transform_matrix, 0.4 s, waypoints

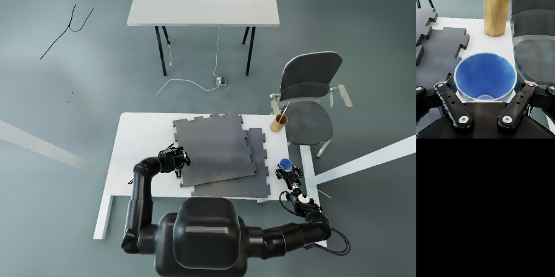R 399 -476 103, 88 8 -47, 10 -100 1, 78. L 357 191 60, -4 16 -99, 98 20 0, 80. Camera 72 -31 1303, 38 3 -93, 3 -100 -1
right matrix: 0.468 0.096 0.878 0.399 0.051 -0.995 0.082 -0.476 0.882 0.006 -0.471 0.103; gripper: 0.078
left matrix: -0.200 0.979 -0.037 0.357 0.965 0.203 0.164 0.191 0.168 -0.003 -0.986 0.060; gripper: 0.080

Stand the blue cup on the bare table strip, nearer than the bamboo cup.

right matrix: 0.473 0.075 0.878 0.399 0.041 -0.997 0.063 -0.478 0.880 0.006 -0.474 0.090; gripper: 0.072
left matrix: -0.200 0.979 -0.034 0.357 0.965 0.203 0.166 0.192 0.169 0.000 -0.986 0.059; gripper: 0.079
